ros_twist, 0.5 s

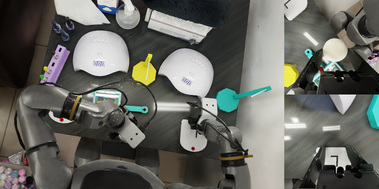R 216 -255 14, 22 2 -98, 7 -100 0, 50. L 134 -13 70, -26 -39 -88, -83 56 0, 63. Camera 146 30 859, 15 -9 -99, 17 -98 11

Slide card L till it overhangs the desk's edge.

right_twist: {linear: {x: -0.030, y: -0.002, z: 0.000}, angular: {x: 0.00, y: 0.00, z: 0.00}}
right_gripper: {position: 0.050}
left_twist: {linear: {x: -0.006, y: -0.009, z: -0.007}, angular: {x: 0.20, y: -0.14, z: 0.00}}
left_gripper: {position: 0.058}
